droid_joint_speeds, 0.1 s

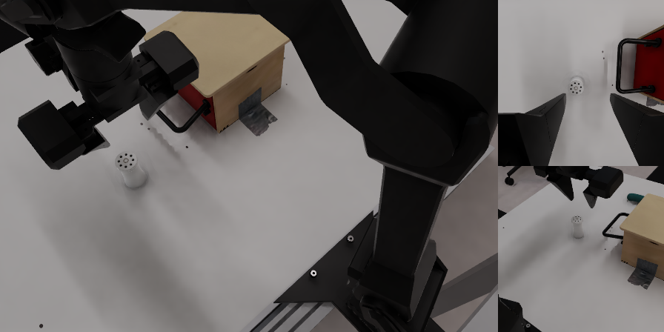R joints 17 102 79 -58 3 18, 347 99 120, 17 0 -99, -1 -100 0, 54. Camera 32 179 556, 36 -31 -88, -67 -75 -1

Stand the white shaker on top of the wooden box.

[0.05, 0.38, 0.17, -0.08, -0.18, 0.07, 0.40]
